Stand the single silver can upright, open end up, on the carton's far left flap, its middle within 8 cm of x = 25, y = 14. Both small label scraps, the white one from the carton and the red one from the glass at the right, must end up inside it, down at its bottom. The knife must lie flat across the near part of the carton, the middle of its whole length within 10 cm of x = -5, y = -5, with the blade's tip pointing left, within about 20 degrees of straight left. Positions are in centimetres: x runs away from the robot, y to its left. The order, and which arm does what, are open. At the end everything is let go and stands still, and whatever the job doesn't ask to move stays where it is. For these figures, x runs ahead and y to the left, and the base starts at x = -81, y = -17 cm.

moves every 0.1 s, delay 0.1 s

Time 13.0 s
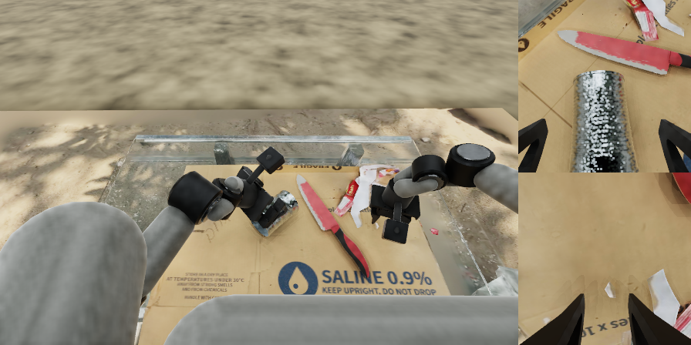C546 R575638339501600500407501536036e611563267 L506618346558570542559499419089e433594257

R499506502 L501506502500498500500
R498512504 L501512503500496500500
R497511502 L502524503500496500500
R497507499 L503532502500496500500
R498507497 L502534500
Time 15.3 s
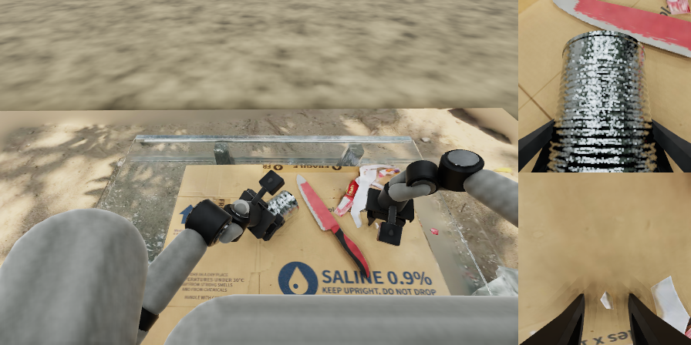C546 R574644341501600501407500536036e608566267 L507635346554571545564501423070e434595256

R500503500 L497471505501507510490
R500503500500500500465 L493475511502510513490
R500503500500500500465 L489484513502512516490
R503503498500500499479 L482488518502515523490e479448549
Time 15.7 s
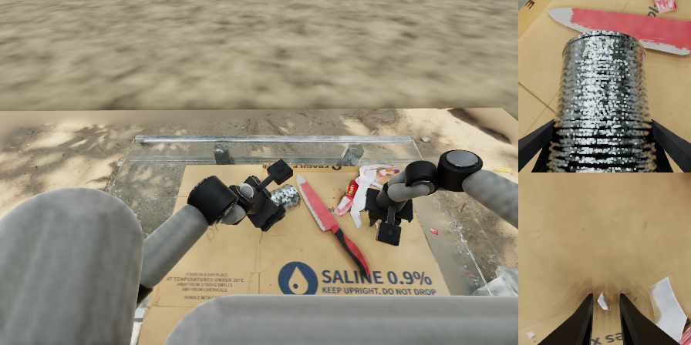C546 R574644342500600501407500536008e608567268 L506627348547579539551512415070e430585268

R501502498500500500493 L478488523502518527490e483436554
R502501498500500499493 L474482529504519529490
R502501498500500499493 L473479532505519529490
R503501498 L478482529503519528490
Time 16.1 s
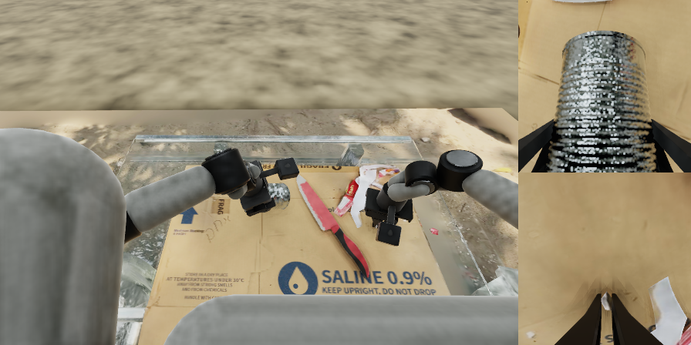C546 R574644342500600501407500536008e608567268 L497626355521593531518527405070e427563286

R503501498 L478484531503519528490
R502495498 L483484531503520527490
R502489498 L483487529503520527490
R501471500 L482490529503520527490
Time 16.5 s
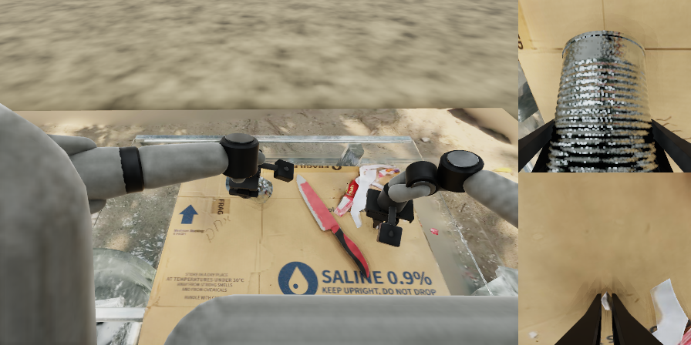C546 R574643340501600501407500536008e609564267 L487624365491594532479530407070e433545297

R501457502 L482492528502520527490
R503448506 L483493528502520528490
R504448506 L483494528502520528490
R503462505 L487496524501517524490
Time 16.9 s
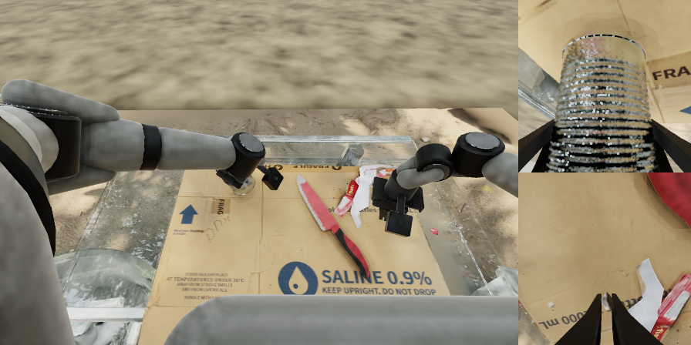C546 R573627339500600499406500535008e613556267 L478623375465584541444516419070e441536302

R504474505 L488496521501514521490
R502486504e502484503 L494504514501511515490
R501492503e501487503 L499512507500507510490e509512504
R500493504 L503514502499504505490e506514502
